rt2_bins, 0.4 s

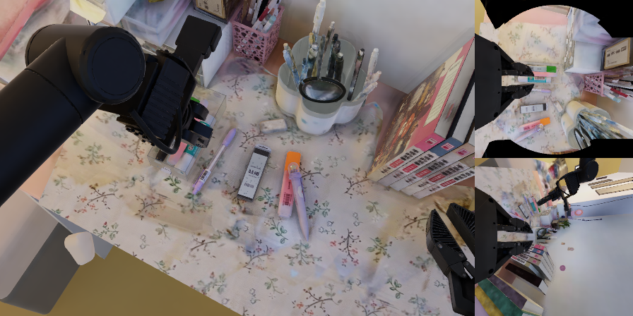R 269 -237 221, 97 10 -24, 11 -99 3, 21. L 516 47 79, 22 -14 -96, -58 -82 -1, 22. Camera 155 55 833, 37 -9 -92, -22 -97 0

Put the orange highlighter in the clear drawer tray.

0 128 128 128 128 128 128 203 97 108 125 128 128 139 202
